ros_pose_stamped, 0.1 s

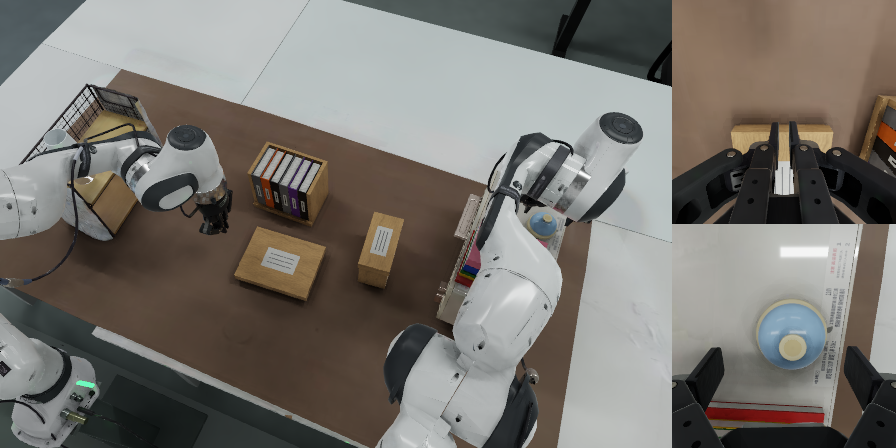R 699 -564 256, 13 1 -99, 0 -100 -1, 87. L 459 150 129, 0 0 -100, 100 6 0, 11. Camera 5 -341 1189, 46 19 -87, 38 -93 0
right_pose: {position: {x: 0.6990, y: -0.5636, z: 0.2556}, orientation: {x: -0.998, y: -0.002, z: -0.067, w: 0.006}}
right_gripper: {position: 0.0873}
left_pose: {position: {x: 0.4591, y: 0.1502, z: 0.1291}, orientation: {x: 0.685, y: 0.728, z: 0.000, w: 0.002}}
left_gripper: {position: 0.0115}

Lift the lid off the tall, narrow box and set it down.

right_pose: {position: {x: 0.6909, y: -0.5276, z: 0.2762}, orientation: {x: -0.998, y: -0.008, z: -0.054, w: -0.021}}
right_gripper: {position: 0.0876}
left_pose: {position: {x: 0.4591, y: 0.1501, z: 0.1288}, orientation: {x: 0.685, y: 0.728, z: 0.000, w: 0.002}}
left_gripper: {position: 0.0117}
